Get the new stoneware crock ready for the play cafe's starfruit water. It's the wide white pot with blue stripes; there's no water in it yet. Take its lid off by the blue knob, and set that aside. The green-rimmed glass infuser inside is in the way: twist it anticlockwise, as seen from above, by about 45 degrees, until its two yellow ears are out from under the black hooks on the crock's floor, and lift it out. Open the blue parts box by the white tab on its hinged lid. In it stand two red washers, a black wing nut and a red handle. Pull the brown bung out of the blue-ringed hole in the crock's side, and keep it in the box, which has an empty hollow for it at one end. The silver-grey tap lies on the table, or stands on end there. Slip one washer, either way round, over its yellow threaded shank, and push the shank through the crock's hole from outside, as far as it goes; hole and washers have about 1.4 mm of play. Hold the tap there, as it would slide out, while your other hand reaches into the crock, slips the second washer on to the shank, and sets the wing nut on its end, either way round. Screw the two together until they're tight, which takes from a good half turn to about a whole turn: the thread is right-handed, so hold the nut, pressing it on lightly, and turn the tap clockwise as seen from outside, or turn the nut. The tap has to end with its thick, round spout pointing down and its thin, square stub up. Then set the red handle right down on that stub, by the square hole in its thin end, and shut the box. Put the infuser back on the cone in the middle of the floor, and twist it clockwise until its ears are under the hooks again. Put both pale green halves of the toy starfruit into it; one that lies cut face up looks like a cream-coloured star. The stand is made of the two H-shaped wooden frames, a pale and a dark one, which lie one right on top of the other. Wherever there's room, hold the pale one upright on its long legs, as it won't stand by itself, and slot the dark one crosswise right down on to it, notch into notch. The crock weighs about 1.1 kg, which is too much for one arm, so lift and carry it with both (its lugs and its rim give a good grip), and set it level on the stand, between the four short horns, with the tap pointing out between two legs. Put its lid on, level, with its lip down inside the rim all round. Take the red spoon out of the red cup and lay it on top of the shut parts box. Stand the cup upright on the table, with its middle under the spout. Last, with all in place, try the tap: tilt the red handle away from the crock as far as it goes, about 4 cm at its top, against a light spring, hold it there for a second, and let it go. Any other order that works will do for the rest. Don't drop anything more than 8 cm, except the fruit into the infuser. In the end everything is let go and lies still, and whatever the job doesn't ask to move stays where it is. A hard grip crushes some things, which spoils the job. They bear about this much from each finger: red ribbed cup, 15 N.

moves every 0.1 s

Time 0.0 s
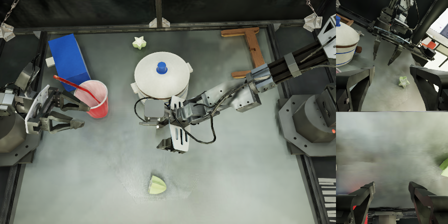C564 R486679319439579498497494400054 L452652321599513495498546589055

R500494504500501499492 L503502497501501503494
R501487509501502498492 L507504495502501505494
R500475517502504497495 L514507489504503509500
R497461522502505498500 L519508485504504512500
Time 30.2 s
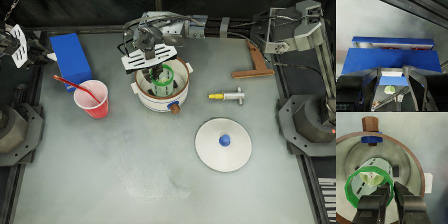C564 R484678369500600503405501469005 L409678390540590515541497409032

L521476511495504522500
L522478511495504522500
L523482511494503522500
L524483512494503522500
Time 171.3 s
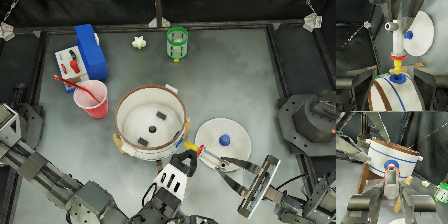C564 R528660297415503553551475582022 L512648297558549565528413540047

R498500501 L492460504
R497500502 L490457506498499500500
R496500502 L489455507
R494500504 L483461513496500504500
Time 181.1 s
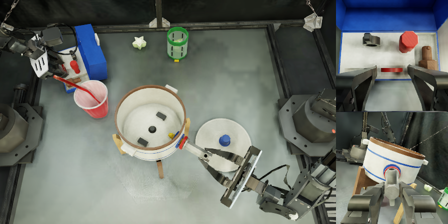C564 R518660303415503553550473582022 L411695386549585521462499593047

R494500502 L498503500
R496500501
R497500500
R498500499
R498500499
R498500499
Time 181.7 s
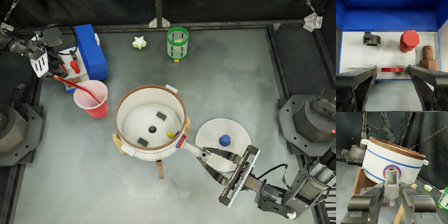C564 R517660303415503553550474582022 L411695386549585521462499592047

R498501499
hold
hold
hold
hold
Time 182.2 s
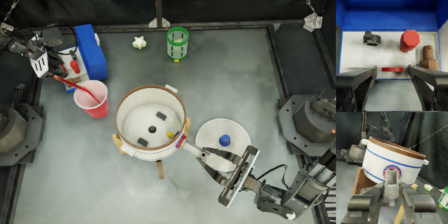C564 R517660303415503553551474582022 L411695386549585521461499592047

L500500499500500501460
L500500500500500501460
L500500500500500501465
L500500500501500501465
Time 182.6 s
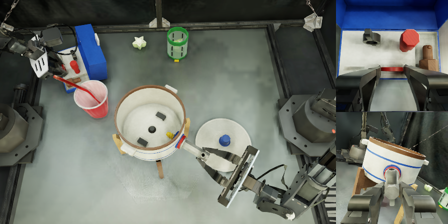C564 R517660303415503553551474582022 L411695386548585521461499592035

L501500500501500500465
hold
hold
hold
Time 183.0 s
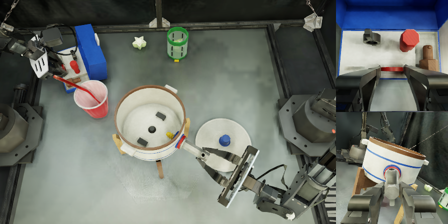C564 R517660303415503553551474582022 L411695386548585522461498592035

hold
L500499500
L500497500
L501495500
L501492500
L501487501
L502484501
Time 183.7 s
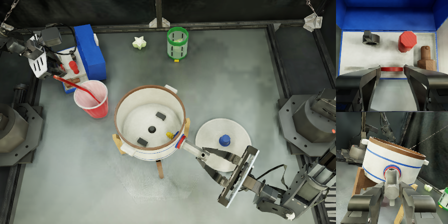C564 R517660303415503553551474582022 L410693385548585521461499592035

L502478503
L502474503
L506469502501502499490
L509467500502503499490
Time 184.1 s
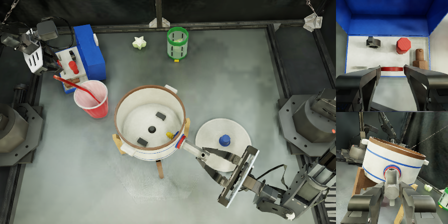C564 R517660303415503553551474582022 L410686384548586521461499592035

L518462491502508497490
L526457484503512496490
L534452477503516496490
L538449473503518496490
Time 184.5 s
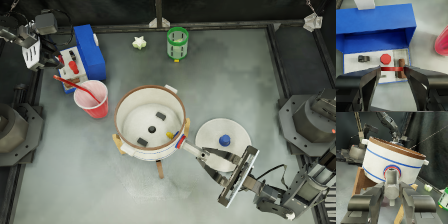C564 R517660303415503553551474582022 L418673378553584515474499597035

L540447470503519496490
L540447469502520496490
L540447468501520498490
L540447468500520499490
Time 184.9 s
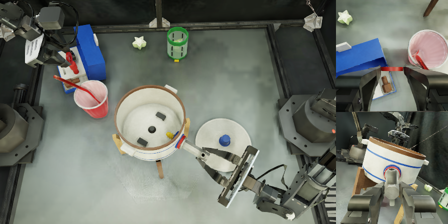C564 R517660303415503553551474582022 L432656367557582503497498600035

L539448466500520500490
L539447466500520501490
L539450465499519502490
L539453464499518502490
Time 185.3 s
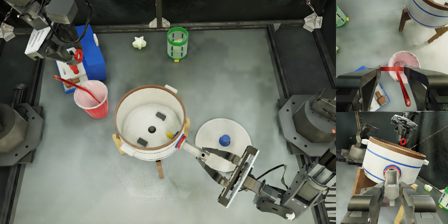C564 R517660303415503553551474582022 L444641356553584489520500598035

L537465466500515501490
L535475468501513501490
L532481471501511501490
L532488471500509500490
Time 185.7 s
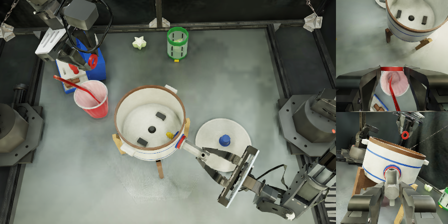C564 R517660303415503553551474582022 L456635346548586481535501594035

L533492470500508499490
L534495469500508498490
L525494477500506498490
L525494478500505498490
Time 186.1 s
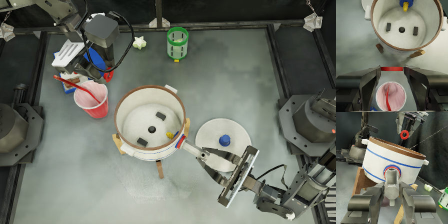C564 R517660303415503553551474582022 L465636338545587477543502590035

L529495476500505498490
L533496469500506497490
L525494475500505497490
L525494475500504497490
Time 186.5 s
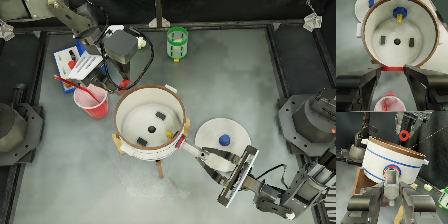C564 R517660303415503553551474582022 L474638331543587475548501588035

L528495474500503497490
L532495468500504496490
L524493474500504496490
L523498475500503496490
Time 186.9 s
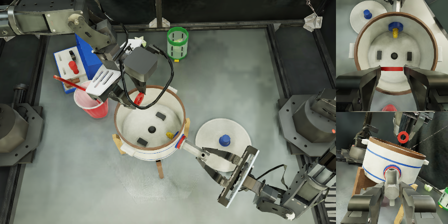C564 R517660303415503553551474582022 L483640323543587474551501586035

L526502475500502496490
L525502475500502496490
L519511477500503497490
L515518483499502496490
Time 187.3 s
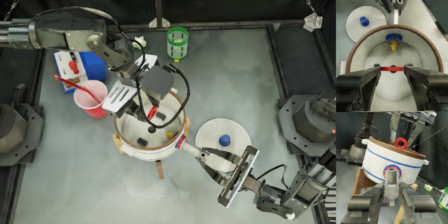C564 R517660303415503553551474582022 L490646318543586474553499585035

L511516488499501497490
L506517490
L504515491
L503514491
